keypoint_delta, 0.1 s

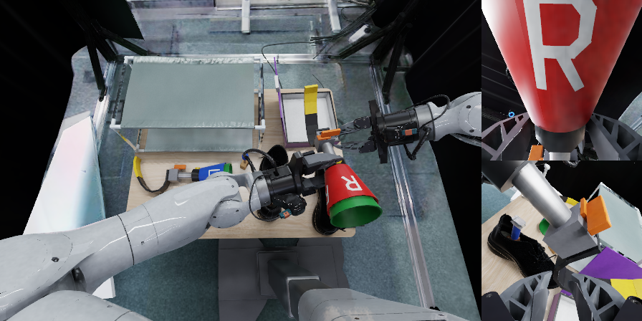R 252 520 233, -81 59 4, -26 -43 87, 23. L 206 464 143, 96 -2 27, 12 91 -39, 45. Camera 792, 0 95 32, 100 0 0

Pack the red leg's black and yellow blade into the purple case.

R503510495495494500497491510 L500500500494459517506541483
